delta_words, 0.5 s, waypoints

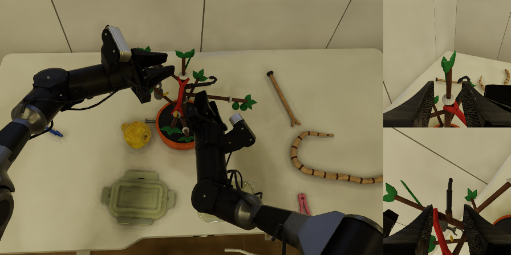R 49 626 426, -4 7 100, 51 86 -3, 35. L -39 564 475, 89 17 43, 44 -1 -90, 31. Camera 855, 2 86 50, 100 -3 0

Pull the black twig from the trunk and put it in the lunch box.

R down 4 away 44 tipright 1 close 1 L right 31 down 10 away 15 tipnear 1 close 6
